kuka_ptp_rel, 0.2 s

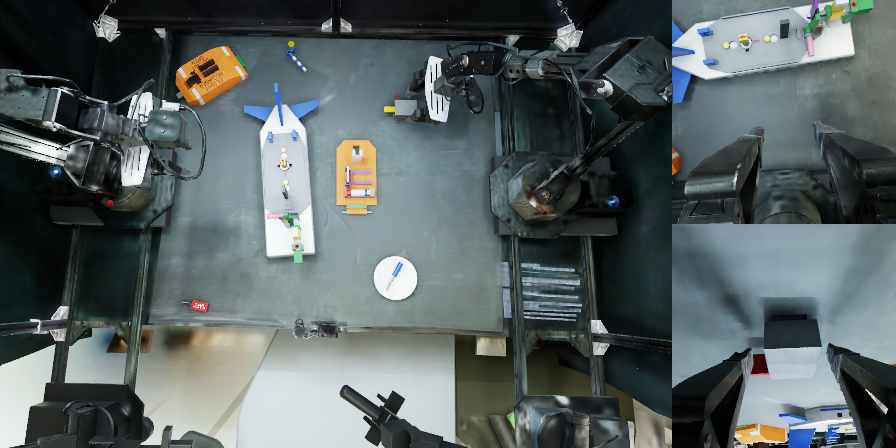R joints -49 7 42 36 29 104, 217 -185 30, 1 38 -92, -100 2 0, 59. L joints -8 -47 39 4 71 -7, -7 263 258, 0 -47 -88, -100 1 -1, 39. Camera -248 -16 963, 18 0 -98, 3 -100 0

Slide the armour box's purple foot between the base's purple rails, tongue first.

R: PTP_REL {A1 -0.12, A2 -0.04, A3 0.06, A4 0.28, A5 -0.05, A6 -0.37}
R: GRIP(54.8)
L: GRIP(39.1)
